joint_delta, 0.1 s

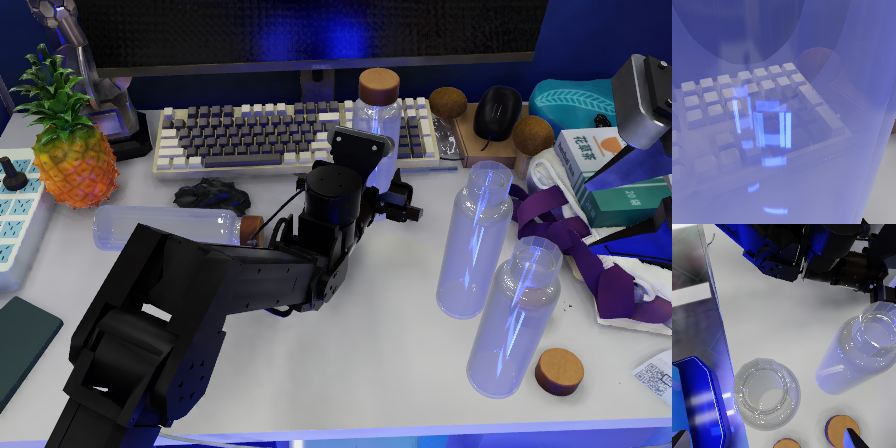R joints -4 84 88 -77 -43 -68, 299 -205 272, 24 67 -70, 94 -34 0, 73. L joints -33 152 105 38 -6 1, 596 -64 71, 88 -45 -16, -46 -89 -1, 63. Camera -25 56 625, 69 -8 -72, -11 -99 0

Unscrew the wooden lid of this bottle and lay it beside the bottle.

R590442447654570732502 L497435410553532505460
